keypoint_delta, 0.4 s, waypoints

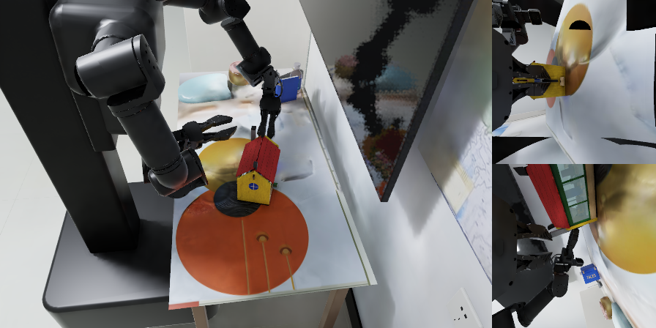R -53 848 1030, 88 7 48, -43 -34 84, 33. L 70 950 1053, -16 55 -82, 98 0 -19, 7. Camera 1032, 0 71 70, 100 0 0

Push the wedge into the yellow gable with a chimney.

R500500500502502496498499503 L499507491493500501507500498
